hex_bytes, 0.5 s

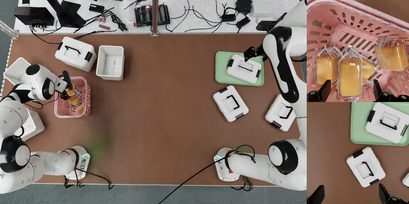R 517 825 381, 1 100 -7, 100 -1 -1, 89. L -582 1150 292, 3 100 -9, 38 -10 -92, 73. Camera 1302, 0 98 19, 100 0 0

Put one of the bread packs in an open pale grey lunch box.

8008008008008008000007FD7F78FC8008008002D1
